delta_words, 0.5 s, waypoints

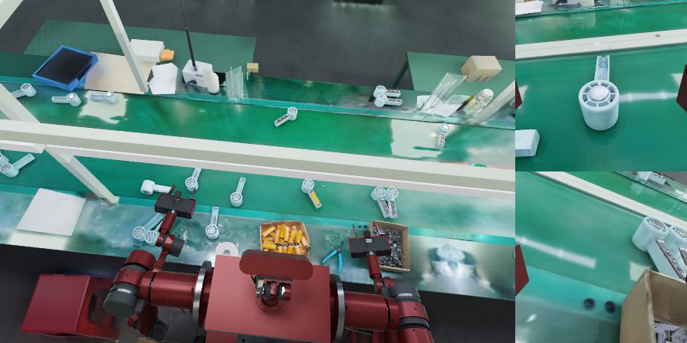R 522 1300 418, 11 36 93, 94 -33 1, 92. L -314 1268 583, 15 35 92, 98 6 -18, 92. Camera 1406, 2 88 47, 100 -2 0

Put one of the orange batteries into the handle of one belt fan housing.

R right 0 tipaway 0 L right 101 up 15 near 52 tipnear 4 cw 25 tipleft 9 close 14
